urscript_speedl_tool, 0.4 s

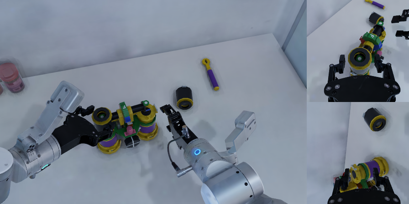R 37 634 359, -35 50 79, 29 86 -42, 48. L -120 603 343, 53 49 69, 79 2 -62, 58. Camera 744, 0 84 54, 100 0 0

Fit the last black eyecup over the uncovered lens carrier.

speedl(in_tool([0.016, 0.000, 0.006, 0.01, -0.02, -0.49]), a=5) # right
rq_move(75) # right
speedl(in_tool([0.002, -0.027, -0.091, -0.01, 0.05, -0.02]), a=5) # left
rq_move(43) # left
